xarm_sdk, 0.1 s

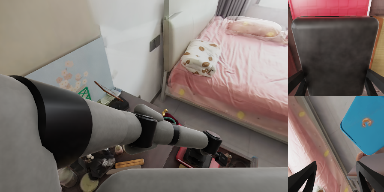R 158 -455 86, 24 -59 -77, -29 71 -64, 59. L 331 -183 -68, 0 2 -100, -84 54 1, 78. Base. Camera 67 60 625, 69 0 -72, -1 -100 -1
right.set_servo_cartesian([158.3, -454.8, 85.7, -140.3, 0.2, -158.0])
right.set_gripper_position(556)
left.set_servo_cartesian([330.8, -182.8, -67.9, 179.6, 1.0, -122.7])
left.set_gripper_position(735)
base.move(0.0, 0.0, 0.0)

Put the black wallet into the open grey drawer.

right.set_servo_cartesian([158.3, -454.8, 85.6, -140.3, 0.2, -158.0])
right.set_gripper_position(563)
left.set_servo_cartesian([330.7, -184.0, -69.5, 179.6, 0.9, -122.8])
left.set_gripper_position(677)
